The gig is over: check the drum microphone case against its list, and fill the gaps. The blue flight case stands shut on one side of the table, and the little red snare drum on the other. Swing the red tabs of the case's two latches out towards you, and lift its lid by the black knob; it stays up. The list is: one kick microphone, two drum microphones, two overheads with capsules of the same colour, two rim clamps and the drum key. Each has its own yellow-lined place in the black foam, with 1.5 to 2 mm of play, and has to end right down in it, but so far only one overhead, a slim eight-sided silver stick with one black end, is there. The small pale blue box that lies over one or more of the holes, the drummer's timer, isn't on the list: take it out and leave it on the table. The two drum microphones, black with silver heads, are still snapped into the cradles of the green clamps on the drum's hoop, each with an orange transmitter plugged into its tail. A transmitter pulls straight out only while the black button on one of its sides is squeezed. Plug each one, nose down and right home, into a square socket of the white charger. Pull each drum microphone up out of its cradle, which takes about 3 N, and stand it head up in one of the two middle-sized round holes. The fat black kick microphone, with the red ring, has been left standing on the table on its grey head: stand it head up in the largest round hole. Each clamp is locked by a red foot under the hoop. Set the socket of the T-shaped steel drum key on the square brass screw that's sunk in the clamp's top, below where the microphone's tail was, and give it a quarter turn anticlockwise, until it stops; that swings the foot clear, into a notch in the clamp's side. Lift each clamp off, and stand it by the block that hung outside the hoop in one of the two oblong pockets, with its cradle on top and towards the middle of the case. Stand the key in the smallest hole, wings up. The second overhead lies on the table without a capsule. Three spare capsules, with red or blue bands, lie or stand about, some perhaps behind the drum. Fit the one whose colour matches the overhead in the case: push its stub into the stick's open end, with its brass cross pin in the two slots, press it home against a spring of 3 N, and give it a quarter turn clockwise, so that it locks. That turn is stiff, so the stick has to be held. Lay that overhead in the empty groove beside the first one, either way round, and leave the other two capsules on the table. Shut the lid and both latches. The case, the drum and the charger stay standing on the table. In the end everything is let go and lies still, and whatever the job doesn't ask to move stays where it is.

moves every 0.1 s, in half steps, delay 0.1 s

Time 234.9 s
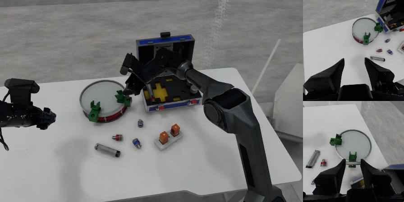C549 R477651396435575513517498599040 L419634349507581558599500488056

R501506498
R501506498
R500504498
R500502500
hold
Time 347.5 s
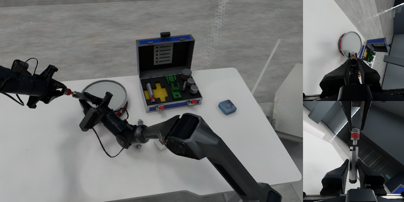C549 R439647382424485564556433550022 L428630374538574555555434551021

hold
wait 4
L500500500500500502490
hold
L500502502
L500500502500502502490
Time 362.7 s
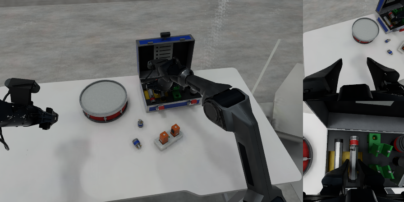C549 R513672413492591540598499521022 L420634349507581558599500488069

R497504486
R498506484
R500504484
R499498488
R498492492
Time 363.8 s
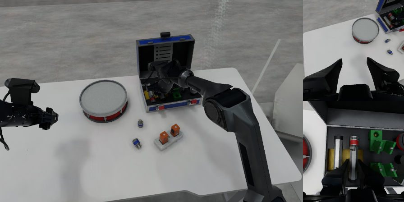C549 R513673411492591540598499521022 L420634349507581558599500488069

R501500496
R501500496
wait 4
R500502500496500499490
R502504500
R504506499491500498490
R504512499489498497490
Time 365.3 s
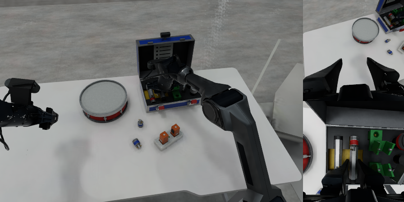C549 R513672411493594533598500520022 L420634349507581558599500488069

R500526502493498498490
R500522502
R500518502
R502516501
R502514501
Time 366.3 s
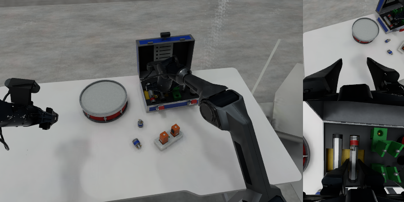C549 R513675411494595530598499521022 L420634349507581558599500488069

R502504500
R502504500
R502504500
R502504500
hold
R502504500
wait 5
R500502500500500500514
R500502500500500500509
R500502500500500500506
R499496502
R499496502
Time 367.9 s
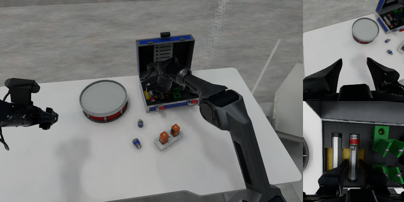C549 R513676411494595529598500521030 L420634349507581558599500488069

R499496502
R499496502
R499496502
R498496500
R499496502
R499496502
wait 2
R498490499
R497482495
R498466490
R500448485
R502426485502500501500
R502412483505500505500
R502394491513498509500
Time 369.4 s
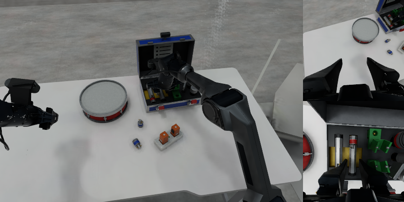C549 R514669410494595530598500521030 L420634349507581558599500488069

R502380500520496515500
R500370508528494520506
R498364515533492525506
R498368523538492527506
R499372527538492527500
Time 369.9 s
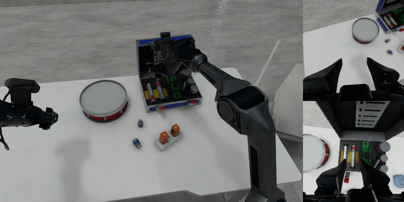C549 R514645411482588545597507525036 L420634349507581558599500488069

R500382531540492527505
R500388533542490526500
R501396537543492524500
R502402539545492523500
R502408541547496521506
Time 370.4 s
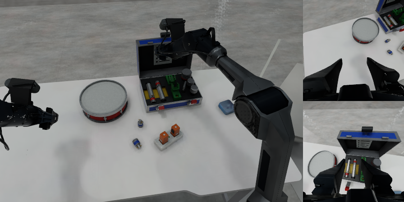C549 R514622419465566567593515534041 L420634349507581558599500488069

R503412543549498521506
R505416544550500518506
R508420546550502516500
R506426546549506514505
R506432546549510514500
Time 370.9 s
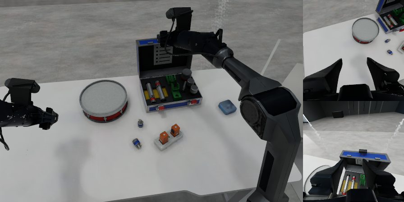C549 R515609429458537583591513539052 L420634349507581558599500488069

R507454550548516510507
R507478552545520507505
R509516551535522501507
R512544548526526497505
R508542533516520498500
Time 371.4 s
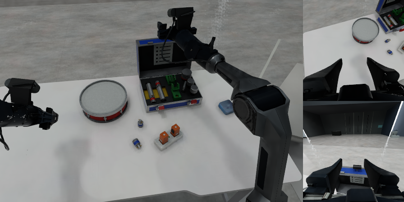C549 R517606439467512594594506532061 L420634349507581558599500488069

R503544520507514496500
R501540512503510495500
R500536508501508496500
R500534506501506498500
R500528506501504498500
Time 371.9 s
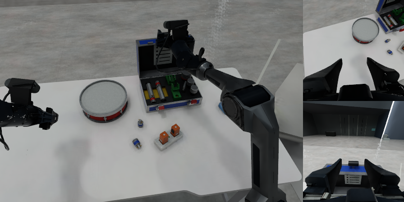C549 R518617443476510597597502524062 L420634349507581558599500488069

R499520504
R499514502500502500500
R498510500
R498510500500502500500
R498512500
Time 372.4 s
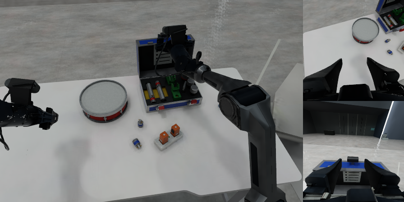C549 R518622444477511597597500523062 L420634349507581558599500488069

R498516500500504500500
R498510499
R498504499
hold
R498494499
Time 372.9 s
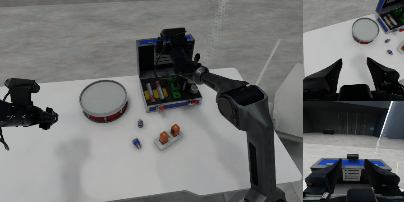C549 R518625444479512597598499522062 L420634349507581558599500488069

R498496499
R498494499
R498496499
hold
hold
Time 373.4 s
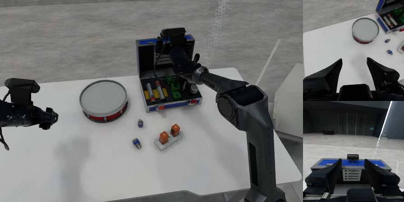C549 R518624444479511597598500521062 L420634349507581558599500488069

hold
hold
R502500514
R501502527498500499500
R497504544496500499495
R491508554495500497495
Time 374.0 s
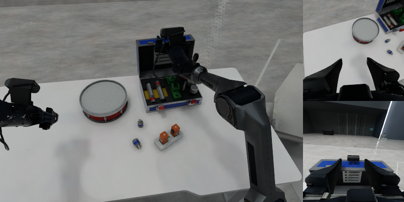C549 R517624446479511597598499521061 L420634349507581558599500488069

R494508547
R496508534
R501504518
R502498510
R503498505
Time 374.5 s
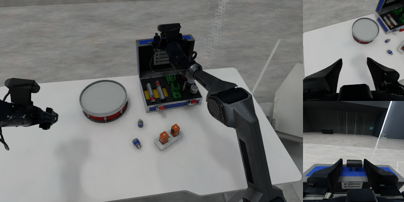C549 R516626453480513597598499520058 L420634349507581558599500488069

R503498503
R503498503
R501498504
R501498504498498500495
R500500502498498500495
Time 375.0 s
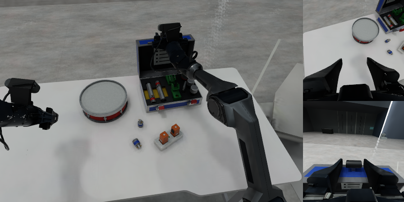C549 R516626454480513597598499521057 L420634349507581558599500488069

R500500500500500500492
R500500500500500500492
R500500500500500500492
R500500500500500500492
R500500500500500502492
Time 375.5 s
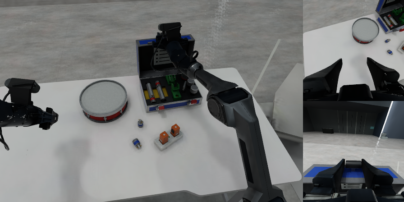C549 R516626454479514597598499521043 L420634349507581558599500488069

R500498500500500502492
R500498500500500500493
R500500500500500500495
R500500500500500500495
R499498494500500500506
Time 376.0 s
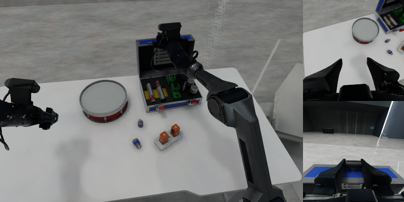C549 R516626454479513597598499521040 L420634349507581558599500488069

R497498488
R501496479
R503496470
R507494461
R508494452
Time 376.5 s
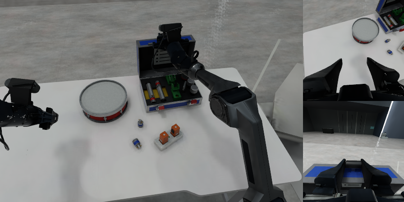C549 R516625451479514597598499521040 L420634349507581558599500488069

R514494441
R516496432
R516500424
R516504419
R518510417
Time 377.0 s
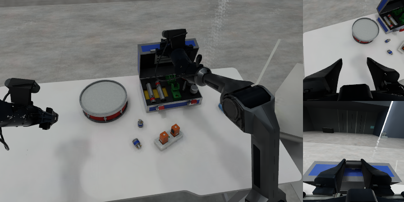C549 R519624438479515597598499521040 L420634349507581558599500488069

R518514417
R518522419
R517526421502500500500
R518532425498500500500
R516538426496500499500
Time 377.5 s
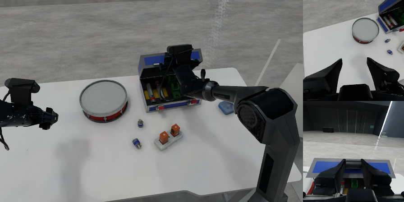C549 R523629421479516597598499521040 L420634349507581558599500488069

R513544431493500498500
R514548432491500498500
R513552437489500497500
R514556441487500497500
R513562447489500497500
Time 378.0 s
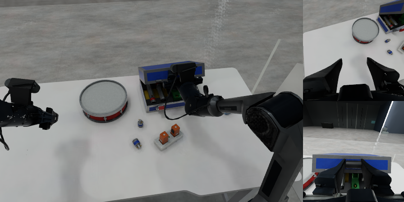C549 R526640407479524595598499521040 L420634349507581558599500488069

R512564451491500496500
R510562460491500498500
R507554469495500497500
R505538480
R504530484500500498500
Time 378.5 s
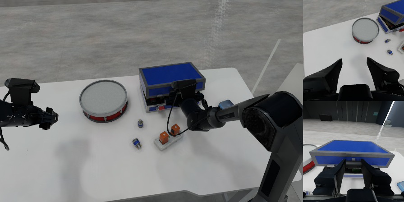C549 R528654398480534592598500522040 L420634349507581558599500488069

R505526488
R506524490500500498500
R504518491
R504514493
R503512495502502500500
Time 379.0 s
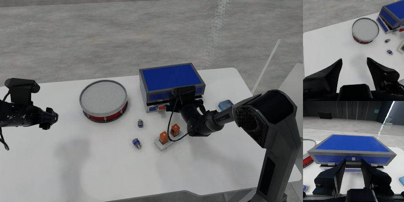C549 R528660396480536591598500522040 L420634349507581558599500488069

R503514495
R503514495501500498500
R505510495
R503508495502500500500
R503502497
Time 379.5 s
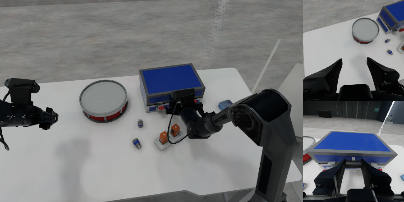C549 R528664395480538590598500521040 L420634349507581558599500488069

R503500497
R503498497
R503498497
R503498497504500499518
R503498497504500499518
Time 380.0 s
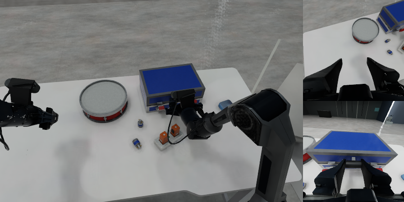C549 R528664395480538590598499521043 L420634349507581558599500488069

R504498499502500500510
R502502500
hold
hold
hold
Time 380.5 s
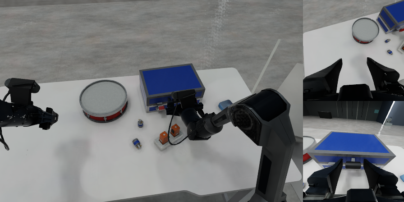C549 R529663394480536591598499522057 L420634349507581558599500488069

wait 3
R500498492
R502496483
R506480467
R510462458505500503500
R517432463512502507495
R526414471517502510495
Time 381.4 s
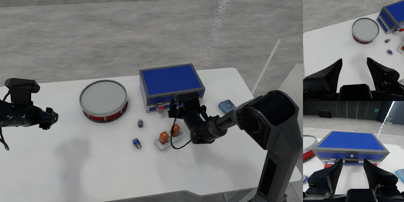C549 R531661389480537591598499522056 L420634349507581558599500488069

R545418480519502510492
R559432487516500506492
R547456492511500503492
R544496493502498500492
R547528492493498496492
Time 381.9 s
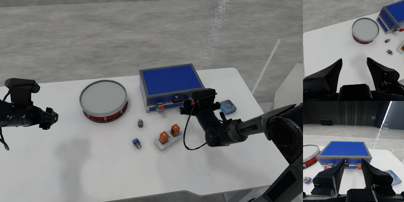C549 R540649386480528594598501521042 L420634349507581558599500488069

R546534492491500496492
R530542494488500495492
R515546496488498495492
R512546497488498495492
R510540498489500497492
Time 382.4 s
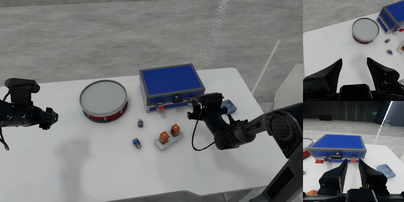C549 R548658384481536591598499521025 L420634349507581558599500488069

R508530498491500498492
R506522499493500498492
R504520499493500498492
R501520498493500498493
R501522498493500498494
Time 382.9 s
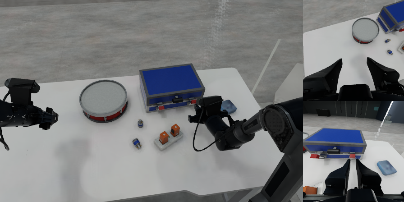C549 R549662384481540590598499521011 L420634349507581558599500488069

R502524500493500498495
R502522500493500498495
R502512500496500499495
R500506502
hold
